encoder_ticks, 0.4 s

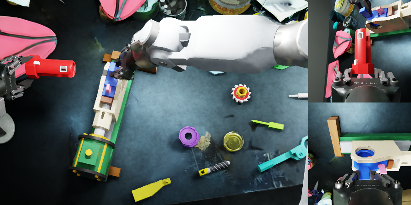R joints 37 70 -100 88 -80 26 6, 550 37 172, 22 45 -87, -89 45 1, 26. L joints -11 -18 67 -94 -8 -7 30, 590 240 215, 52 -52 -67, -70 19 -69, 56. Camera 91 33 1278, 30 -7 -95, -23 -97 0
2471,2846,915,3047,1142,2349,2116,26,1920,1839,2811,979,1952,1964,2387,56

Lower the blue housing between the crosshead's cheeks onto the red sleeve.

2465,2848,914,3045,1140,2345,2113,0,1920,1839,2811,979,1952,1964,2387,15
